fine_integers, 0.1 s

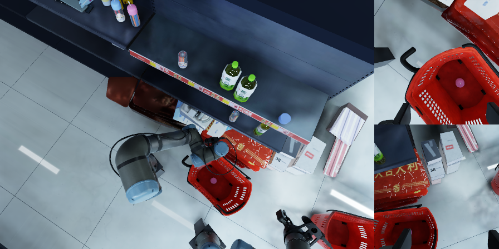R 376 -366 1019, 46 -1 -89, 0 -100 2, 88. L 355 79 656, -5 8 -100, 86 -51 -8, 88. Camera 127 34 1993, 18 22 -96, 76 -65 0
37566,-36631,101898,30358,87,7421,8760,35500,7908,65552,-26533,-15089,65,8760

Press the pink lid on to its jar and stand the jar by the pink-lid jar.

37565,-36631,101899,30358,87,7421,8760,35273,3326,59710,-24565,-16503,-379,8760
